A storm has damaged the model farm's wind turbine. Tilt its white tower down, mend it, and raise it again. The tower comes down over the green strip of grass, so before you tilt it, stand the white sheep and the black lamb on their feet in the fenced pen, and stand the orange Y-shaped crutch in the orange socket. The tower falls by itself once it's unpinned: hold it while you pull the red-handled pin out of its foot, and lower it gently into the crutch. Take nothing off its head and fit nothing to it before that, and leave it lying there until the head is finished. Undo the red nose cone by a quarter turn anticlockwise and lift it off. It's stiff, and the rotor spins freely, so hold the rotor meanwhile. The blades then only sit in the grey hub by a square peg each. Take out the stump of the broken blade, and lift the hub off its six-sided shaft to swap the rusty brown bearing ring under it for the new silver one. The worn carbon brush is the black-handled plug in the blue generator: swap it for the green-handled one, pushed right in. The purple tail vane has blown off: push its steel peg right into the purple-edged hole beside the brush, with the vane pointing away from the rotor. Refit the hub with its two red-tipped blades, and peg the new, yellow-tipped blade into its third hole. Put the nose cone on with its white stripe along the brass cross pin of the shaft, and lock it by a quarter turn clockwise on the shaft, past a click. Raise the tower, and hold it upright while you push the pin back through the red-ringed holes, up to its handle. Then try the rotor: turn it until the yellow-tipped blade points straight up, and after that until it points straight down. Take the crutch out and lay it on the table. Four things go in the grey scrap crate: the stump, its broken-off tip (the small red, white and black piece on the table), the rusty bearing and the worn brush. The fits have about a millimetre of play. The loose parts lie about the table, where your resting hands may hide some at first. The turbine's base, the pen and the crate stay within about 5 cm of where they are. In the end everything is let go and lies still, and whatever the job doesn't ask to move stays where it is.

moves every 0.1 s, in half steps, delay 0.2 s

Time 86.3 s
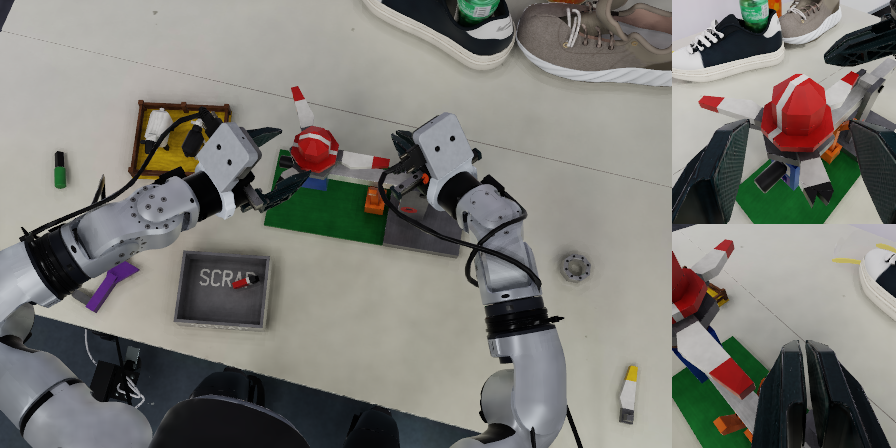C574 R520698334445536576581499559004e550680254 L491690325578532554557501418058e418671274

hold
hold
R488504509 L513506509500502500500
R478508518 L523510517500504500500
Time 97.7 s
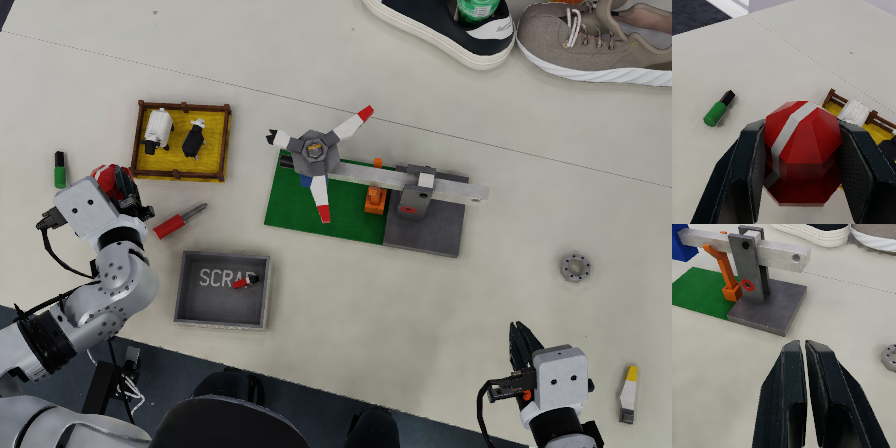C574 R553701277481535592598501520003e553672191 L427712326463536586588482545036e410687256

L442530476496482507490
L430536469494476510490
L451526478496484507490
L452524476496484509490
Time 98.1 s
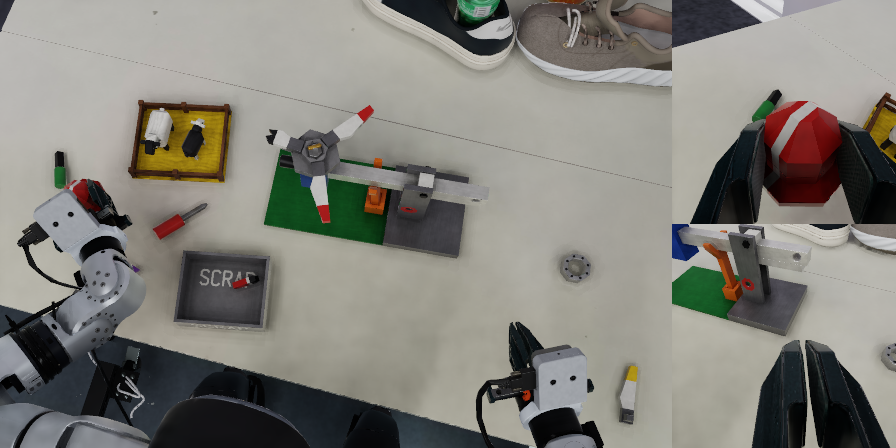C574 R553701277481535592598501520003e553672191 L416717322452535580582487555036e409688253

L444530470494482510490
L436534463493478512490
L451526472494484510490
L463528477496488507490
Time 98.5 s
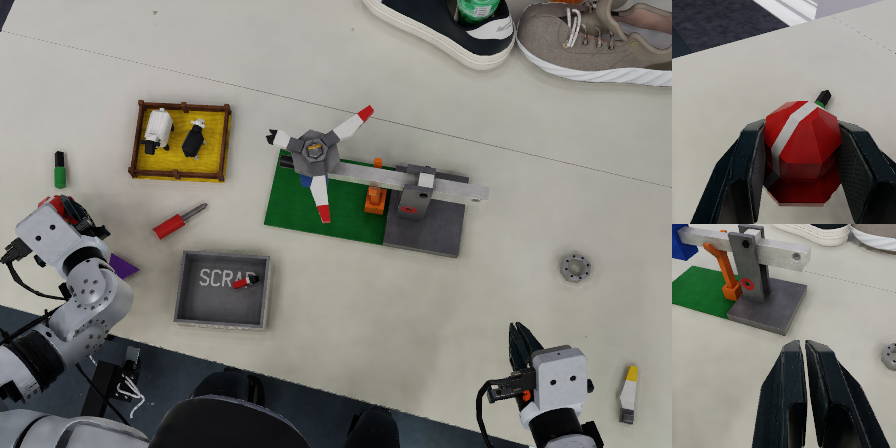C574 R553701277481535592598501520003e553672191 L407722318441534573576493564036e409688251

L470534479495490505490
L473536478493492506490
L478532481494494508490
L483528484495496505490
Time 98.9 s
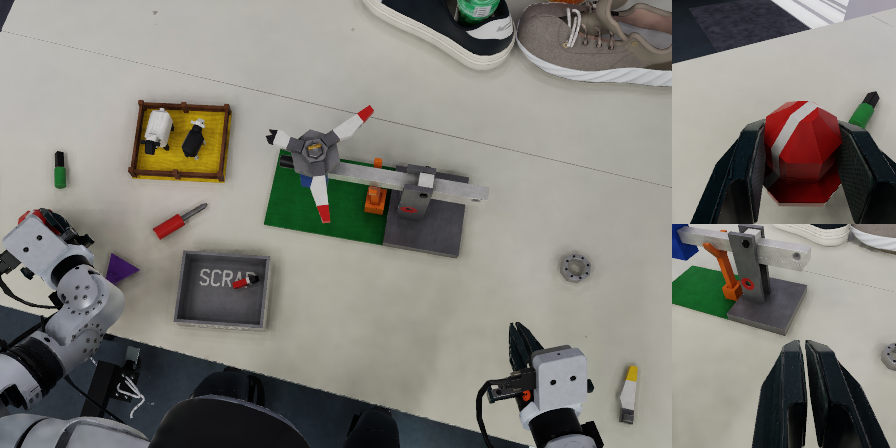C574 R553701277481535592598501520003e553672191 L400726315434533567570497571036e409690249

L490522486495498503490
L495518491
L500522492
L500524494
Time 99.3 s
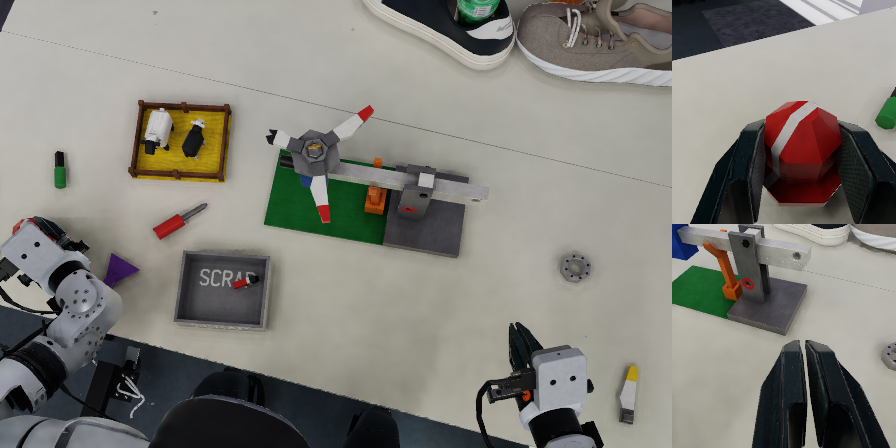C574 R553701277481535592598501520003e553672191 L397729313431532565568499573036e410692248

L502524493
L502524493
L502518493
L500512494
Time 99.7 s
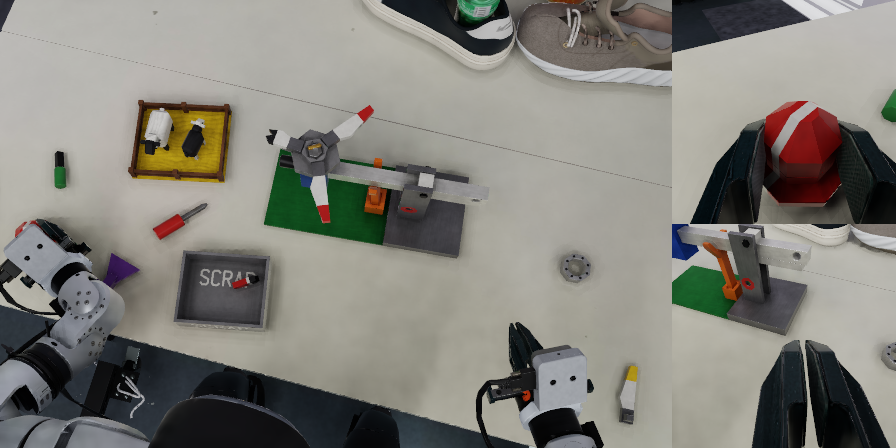C574 R553701277481535592598501520003e553672191 L397732313431532565568500573036e411694248

L500510494
L502510493
L502508493
L502508493
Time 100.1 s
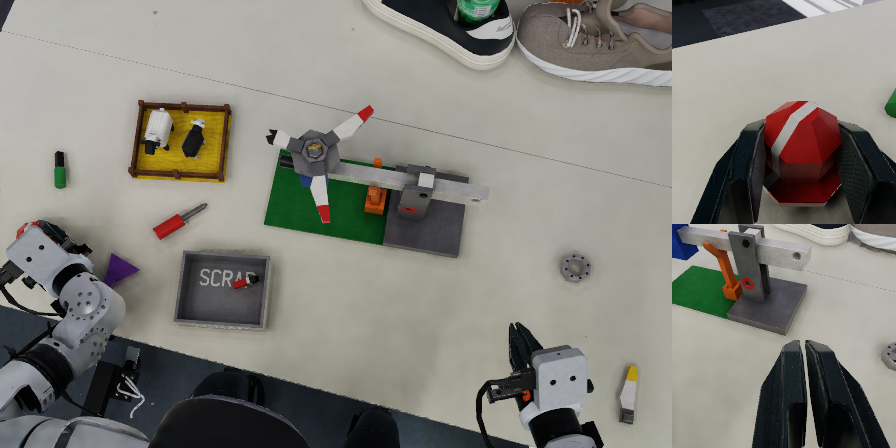C574 R553701277481535592598501520003e553672191 L397733313431532565568500573036e412695248

L502506493
L501504496
hold
hold
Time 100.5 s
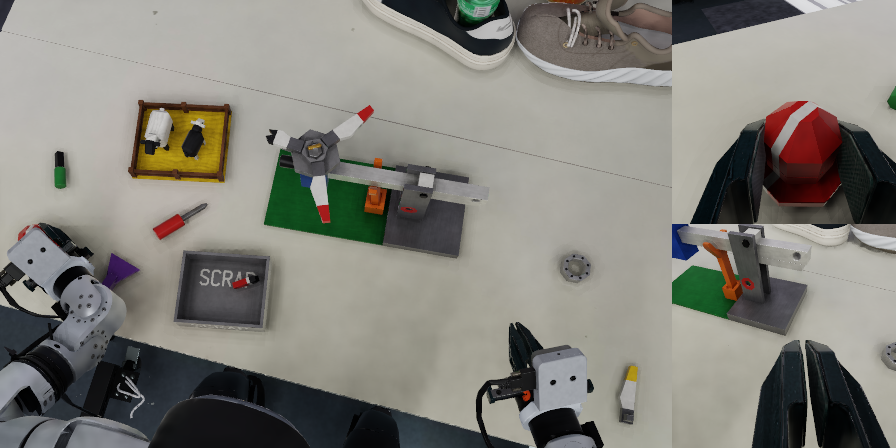C574 R553701277481535592598501520003e553672191 L397734312431533565569501573036e412695248

hold
L500500500500500500519
L500500500500500500519
L500500500500500500513
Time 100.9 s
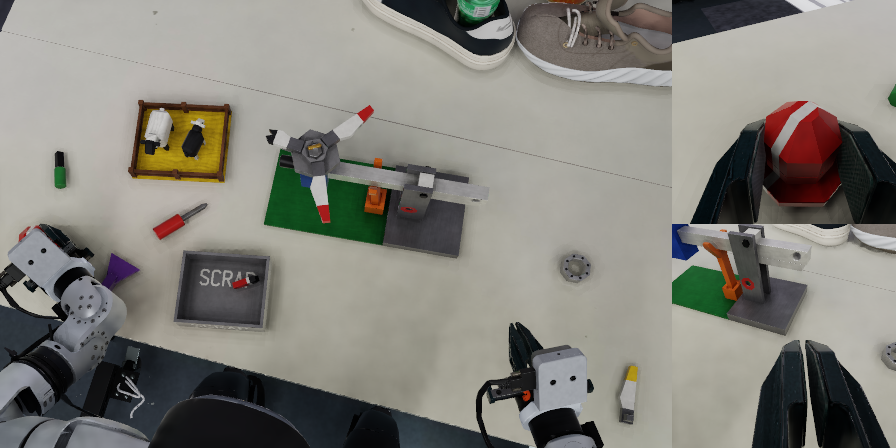C574 R553701277481535592598501520003e553672191 L397734312431533565569501573039e412695248

hold
hold
hold
hold
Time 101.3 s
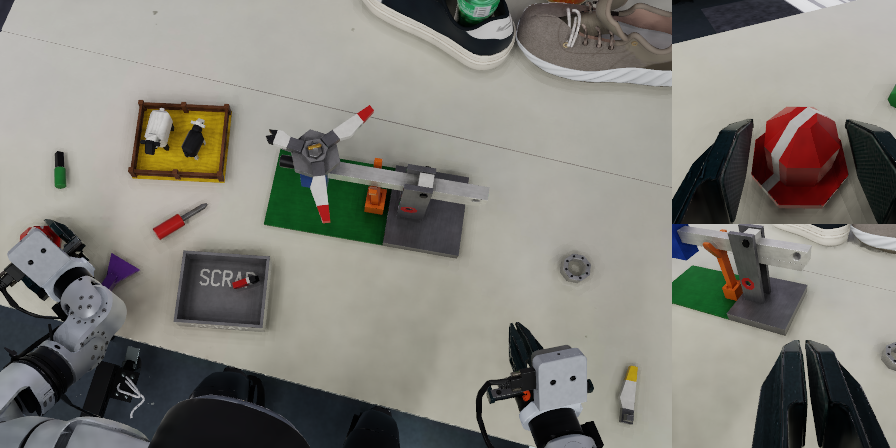C574 R553701277481535592598501520003e553672191 L397734312431533565569501573054e412695248

L507492494
L515486486
L530470473
L542460464501500502500
L551450467503512512500
L556448477504520524500
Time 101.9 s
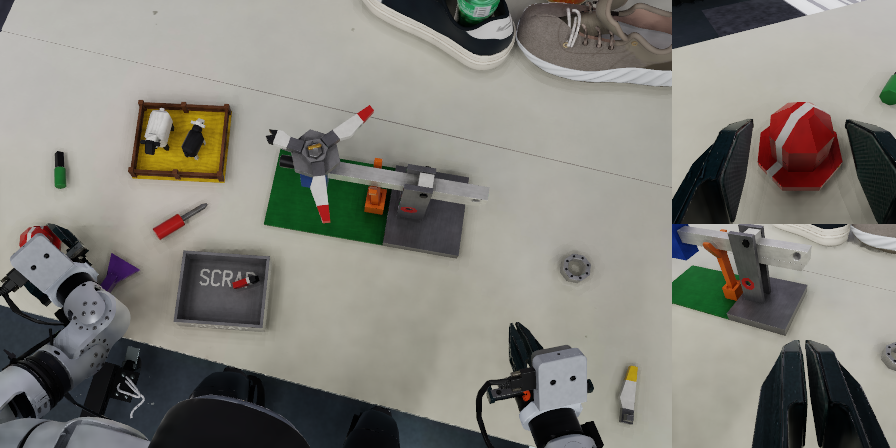C574 R553701277481535592598501520003e553672191 L400730309431532565569502573054e410693247

L554450485505526532484
L552456492506528536484e500504484
L548458495506530536492e501508479
L547458498506530538500
